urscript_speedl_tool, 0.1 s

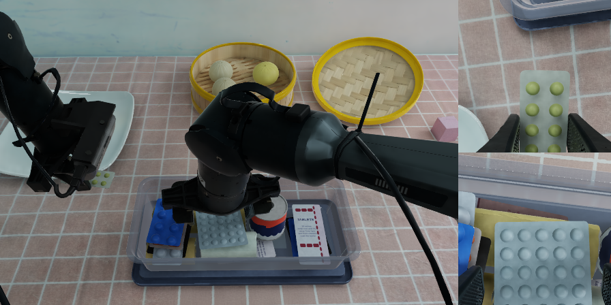R -12 451 311, -5 96 26, 99 1 15, 72. L -203 419 355, 18 98 6, -14 8 -99, 28. Camera 526, 0 73 69, 100 0 0

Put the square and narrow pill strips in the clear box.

speedl(in_tool([0.001, 0.065, -0.094, -0.03, -0.03, -0.01]), a=5) # right
rq_move(46) # right
speedl(in_tool([0.198, 0.028, 0.033, -0.08, 0.03, -0.17]), a=5) # left
rq_move(255) # left
